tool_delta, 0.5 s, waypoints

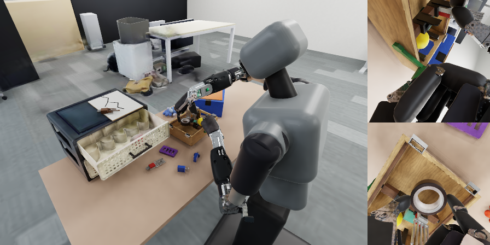R 9 577 803, 0 100 0, -100 0 6, 52, tips 23 8 163, 10 71 151, -2 34 79, -16 33 80, -26 24 71. L 140 573 801, -3 35 94, -39 -87 31, 0, tips -24 39 155, -10 47 144, 2 34 81, 17 33 81, 27 23 72. Camera 679, 0 59 81, 100 0 0

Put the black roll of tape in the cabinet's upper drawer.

R500500500500500500449i500500500 L519506478500500500500t500500500i500500500
